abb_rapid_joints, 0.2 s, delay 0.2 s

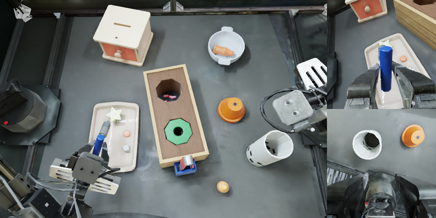R joints 20 -30 28 0 90 0, -73 -280 221, 0 1 -100, 93 37 1, 45. L joints -50 22 13 41 105 -123, -123 190 123, 89 -9 -45, -25 -92 -30, 18. Camera -249 1 696, 37 4 -93, 2 -100 -4
T_ROB_R: MoveAbsJ [20.5,-29.7,28.5,0.0,89.6,-0.1], vmax, fine, tool0;
T_ROB_R: g_MoveTo 44.5;
T_ROB_L: MoveAbsJ [-49.9,22.5,12.7,40.8,104.7,-123.2], vmax, fine, tool0;
T_ROB_L: g_MoveTo 17.7;

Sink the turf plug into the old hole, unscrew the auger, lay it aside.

T_ROB_R: g_MoveTo 44.4;
T_ROB_L: MoveAbsJ [-54.7,29.9,21.9,43.9,92.9,-124.3], vmax, fine, tool0;
T_ROB_L: g_MoveTo 0.0;
